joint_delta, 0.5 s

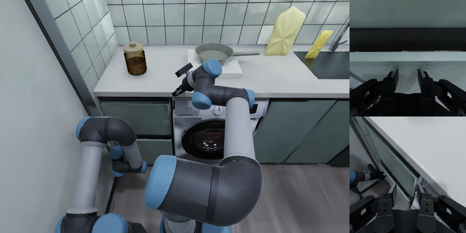R joints -192 -90 98 -119 -54 -57, 600 -41 911, 42 51 -75, 78 -62 1, 35. L joints -179 -23 113 -224 -90 1, 636 341 355, 70 0 -72, 0 -100 -1, 35. Camera -126 -66 1496, 68 4 -73, 4 -100 -2

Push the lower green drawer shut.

R499503485507505502501 L500514475493500500501
